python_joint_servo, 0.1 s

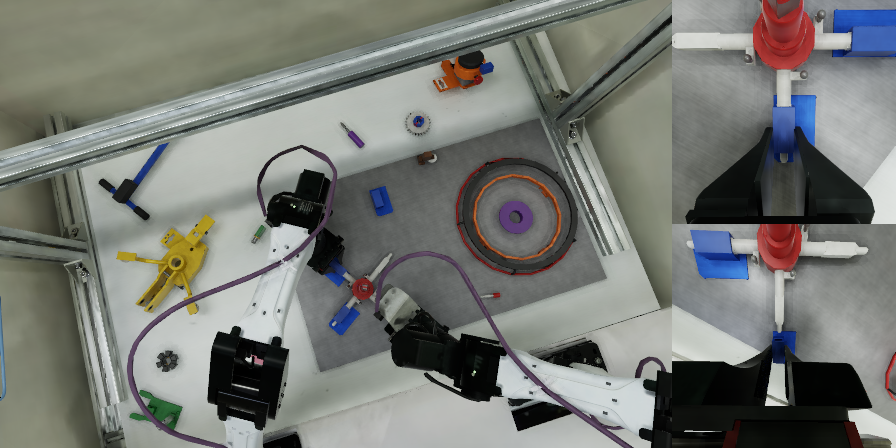R joints 62 85 40 -19 14 24, 162 -60 29, 42 26 -87, 57 -82 3, 17. L joints -30 134 107 -68 9 -63, 328 50 30, -14 -10 -98, -55 83 -1, 17. Camera 233 70 956, 18 -5 -98, -28 -96 0
right.servo_j([1.079, 1.481, 0.706, -0.331, 0.236, 0.418])
right.gripper.move(0.017)
left.servo_j([-0.531, 2.333, 1.869, -1.195, 0.160, -1.104])
left.gripper.move(0.017)

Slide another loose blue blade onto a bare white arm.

right.servo_j([1.060, 1.498, 0.727, -0.326, 0.227, 0.414])
right.gripper.move(0.000)
left.gripper.move(0.000)
